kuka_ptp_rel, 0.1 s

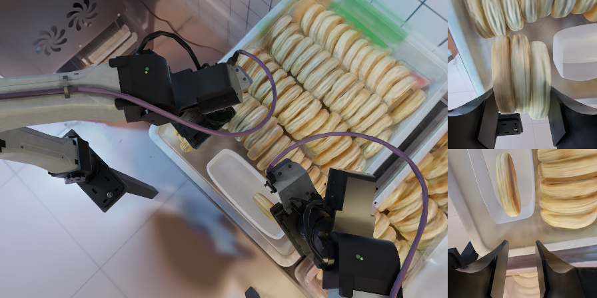R joints 35 90 77 -62 -14 -43, 241 -118 153, 6 33 -94, 98 -18 0, 33. L joints -34 83 71 -61 -10 -25, 242 166 156, 34 -2 -94, -13 -99 -3, 53. Camera 149 -7 795, 15 15 -98, 70 -72 0

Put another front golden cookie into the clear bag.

R: PTP_REL {A1 -2.75, A2 -1.53, A3 -0.04, A4 -1.01, A5 -0.39, A6 0.23}
R: GRIP(34.4)
L: PTP_REL {A1 -0.70, A2 0.53, A3 0.74, A4 0.04, A5 1.21, A6 3.17}
L: GRIP(49.6)
